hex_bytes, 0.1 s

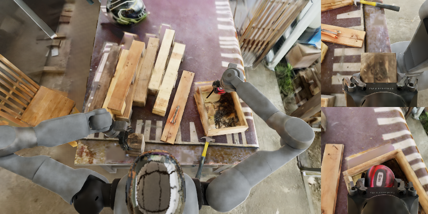R 374 1087 641, 11 93 36, 96 -1 -29, 68. L -132 1099 313, 40 92 -4, -11 0 -99, 84. Camera 1282, 1 90 43, 100 -1 0

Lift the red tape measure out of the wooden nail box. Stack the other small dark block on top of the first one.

8008008008008008007F77EC7F0832800800800570
